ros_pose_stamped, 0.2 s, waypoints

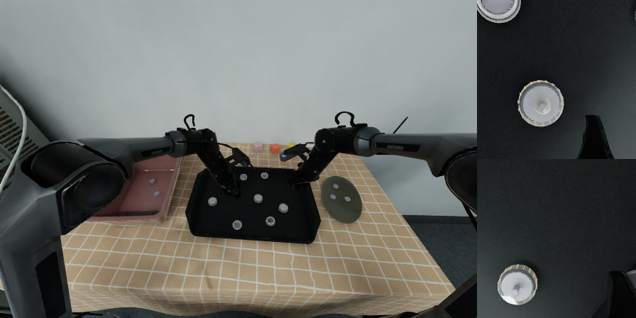R 367 -200 68, 16 7 -98, 51 -86 3, 18. L 352 23 60, 0 -36 -93, -87 -45 18, 44. Camera -2 13 534, 73 -1 -68, -1 -100 0
right_pose: {position: {x: 0.3669, y: -0.1998, z: 0.0682}, orientation: {x: -0.960, y: -0.266, z: -0.086, w: 0.010}}
right_gripper: {position: 0.0185}
left_pose: {position: {x: 0.3518, y: 0.0229, z: 0.0600}, orientation: {x: 0.848, y: -0.499, z: 0.091, w: 0.157}}
left_gripper: {position: 0.0440}

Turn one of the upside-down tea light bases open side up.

right_pose: {position: {x: 0.3834, y: -0.1626, z: 0.0713}, orientation: {x: -0.958, y: -0.273, z: -0.087, w: 0.014}}
right_gripper: {position: 0.0128}
left_pose: {position: {x: 0.3288, y: 0.0259, z: 0.0635}, orientation: {x: 0.785, y: -0.575, z: 0.123, w: 0.196}}
left_gripper: {position: 0.0445}
